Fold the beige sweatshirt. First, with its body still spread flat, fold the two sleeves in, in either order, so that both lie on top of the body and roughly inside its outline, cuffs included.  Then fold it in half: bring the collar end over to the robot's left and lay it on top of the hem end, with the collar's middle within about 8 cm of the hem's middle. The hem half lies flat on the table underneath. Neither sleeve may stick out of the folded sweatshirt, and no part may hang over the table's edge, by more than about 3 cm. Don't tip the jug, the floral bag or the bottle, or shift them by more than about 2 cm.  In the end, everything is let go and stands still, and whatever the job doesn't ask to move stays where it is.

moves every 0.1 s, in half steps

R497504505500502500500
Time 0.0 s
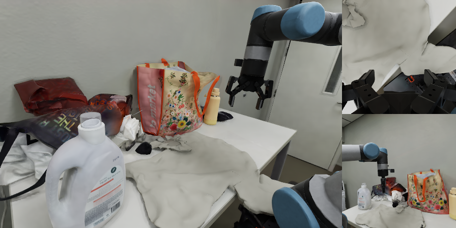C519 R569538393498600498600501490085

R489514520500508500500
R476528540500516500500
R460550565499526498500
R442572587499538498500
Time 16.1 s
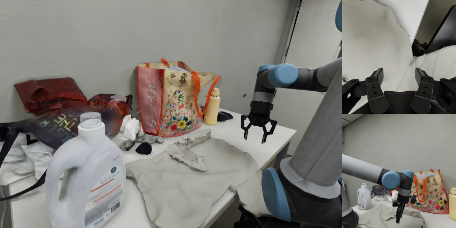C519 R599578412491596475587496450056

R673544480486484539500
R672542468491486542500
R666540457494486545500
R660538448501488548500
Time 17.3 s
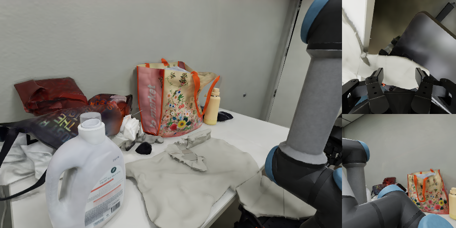C519 R652589392444581482581548466056

R572516417539502535500
R564514419540502530500
R555512424541504526500
R547510430540504522500
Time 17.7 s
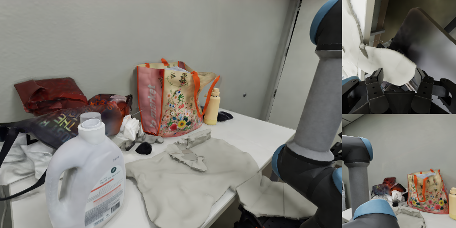C519 R660591382434575495573563474056

R540510437537504519500
R532508443534504517500
R526506451531504514500
R519506459526504511500
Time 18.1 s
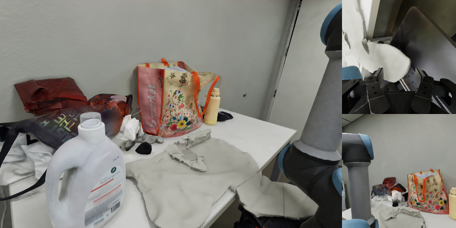C519 R665592375429570507568571483056

R513504467521504509500
R508504477516502506500
R504502486511502503500
R500502492507500502500
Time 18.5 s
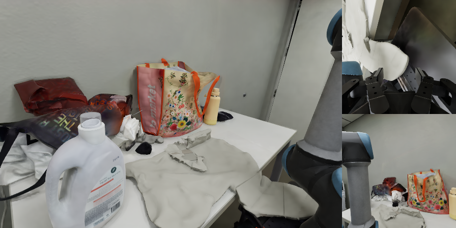C519 R667592372427568513566574487056

R499502496
R498502499
R496502499
R496502501
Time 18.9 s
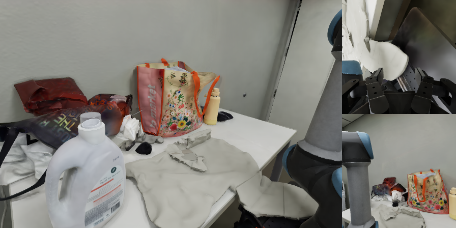C519 R667592372427567513566574488056

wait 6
R498510499500500506500
R493522498502500514500
R491532496504500520500
R490540495505500526500
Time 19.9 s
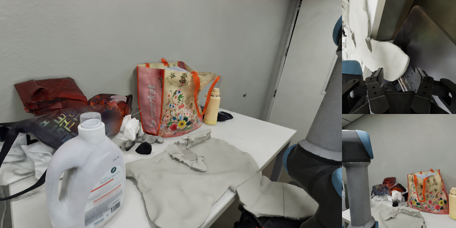C519 R666595372424563514562577489056

R490542495506502527500
R490544493506502527500
R490544493504502528500
R490544493504500528500
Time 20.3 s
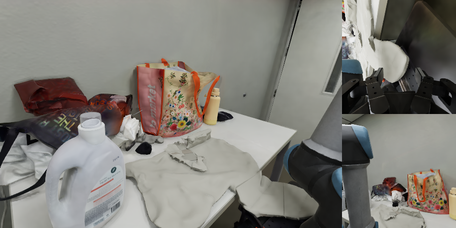C519 R664600371417553515553584490056

R490544495504500530500
R492544494506500529500
R492546494506500529500
R492544494506500527500
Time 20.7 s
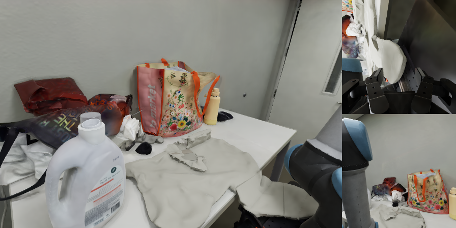C519 R662605370411542516541591492056

R486540494505502524500
R478536496504502520500
R474532497503502518500
R471528500504500513500
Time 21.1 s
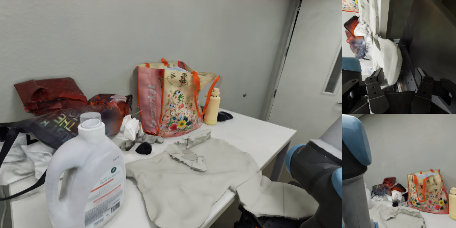C519 R660609370408534517534594493056

R471524500503500512500
R477518500503500510500
R478514502
R478510502
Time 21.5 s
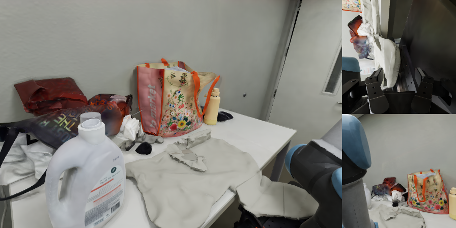C519 R656612370406529518529596494056

R478508502
R478506502
R480504504
R480504504
